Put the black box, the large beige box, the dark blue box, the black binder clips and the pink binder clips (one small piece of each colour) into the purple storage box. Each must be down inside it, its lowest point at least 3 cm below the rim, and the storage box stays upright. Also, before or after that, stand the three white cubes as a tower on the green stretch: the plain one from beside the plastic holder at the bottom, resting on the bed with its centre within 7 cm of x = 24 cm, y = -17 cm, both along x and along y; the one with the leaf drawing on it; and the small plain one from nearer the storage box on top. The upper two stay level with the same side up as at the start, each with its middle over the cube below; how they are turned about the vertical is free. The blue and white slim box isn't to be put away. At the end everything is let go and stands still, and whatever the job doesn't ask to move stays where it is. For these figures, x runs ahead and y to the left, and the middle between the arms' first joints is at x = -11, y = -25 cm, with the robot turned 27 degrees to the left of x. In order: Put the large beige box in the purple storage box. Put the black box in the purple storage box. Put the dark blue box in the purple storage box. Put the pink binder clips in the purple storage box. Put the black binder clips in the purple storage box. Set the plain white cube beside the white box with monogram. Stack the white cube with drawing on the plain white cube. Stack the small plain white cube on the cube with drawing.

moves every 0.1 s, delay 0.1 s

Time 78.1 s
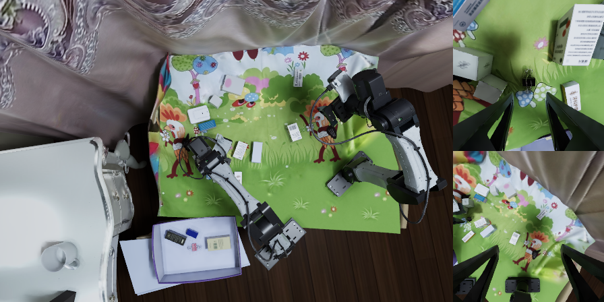C586 R581743313465586536571500570098 L491809266505600506593498463052

L501518498
L501516498499499500500
L500512499
L500510499
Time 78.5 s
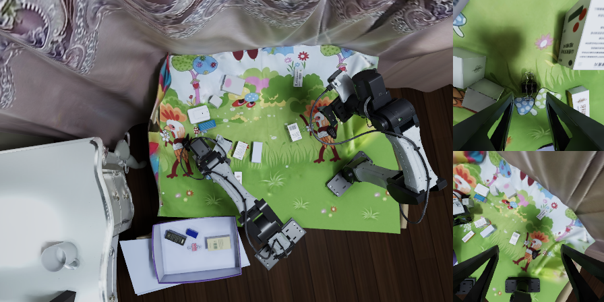C586 R581743313465586536571500570098 L491814266505600506593498463052

L500509499
L500509499
L500509500
L500509499
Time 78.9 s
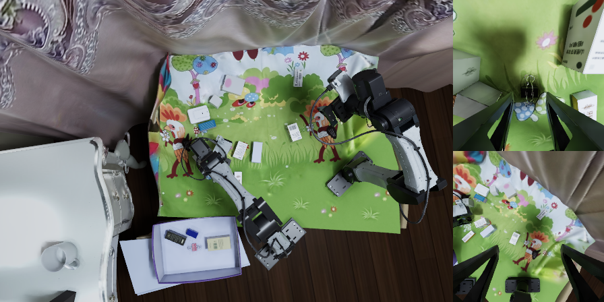C586 R581743313465586536571500570098 L491818266504600506593498463052

L500506499
L500503499
hold
hold
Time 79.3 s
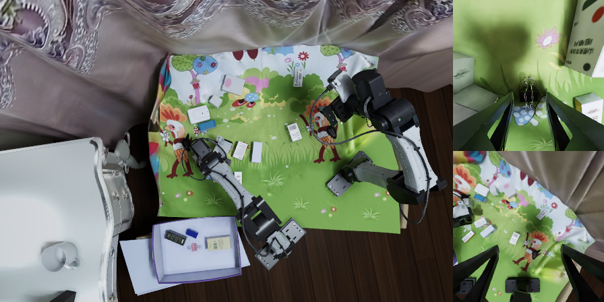C586 R581743313465586536571500570098 L491820266505600506593498463052

hold
L500500500500499500492
L500500500500499500492
L500500500500499500484
L500500500500499500484
L500500500500500500484
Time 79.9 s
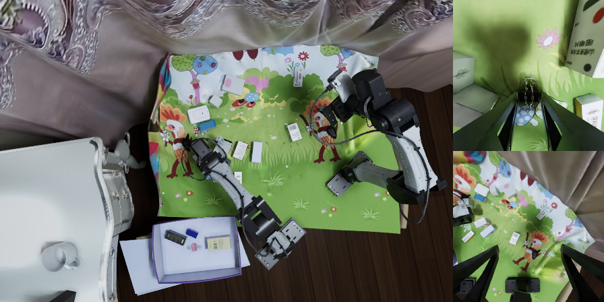C586 R581743313465586536571500570098 L491820266505600506593498464035

L500500500500500500484
L500500500500500500484
L500500500500500500484
L500500500500500500492
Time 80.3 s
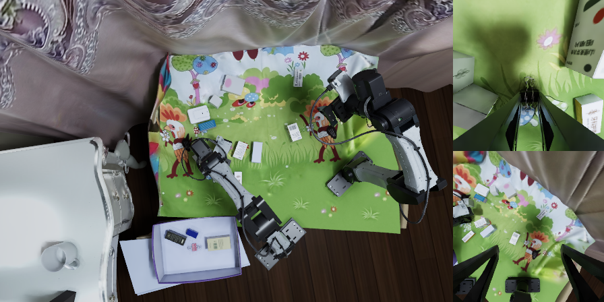C586 R581743313465586536571500570098 L491820266505600506593498464028

L500500500500500500492
L500493500500500500492
L500485500
L499473500
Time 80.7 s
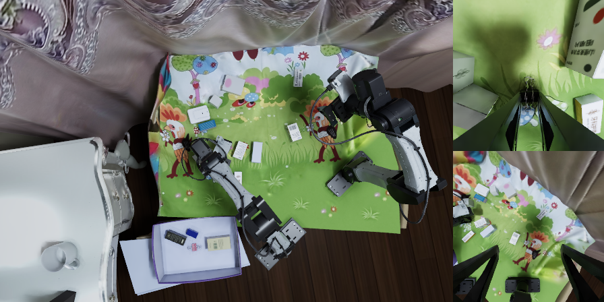C586 R581743313465586536571500570098 L491820266505600505593497464028

L497460503
L492452509504500504490
L490448511506500505490
L491457510506500506490
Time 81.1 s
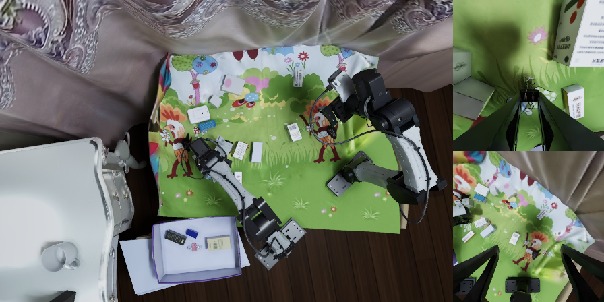C586 R581743313465586536571500570098 L493815264509600500593492464028

L491466510507500506490
L493474508506500505490
L494477507505500504490
L494477507505500504490
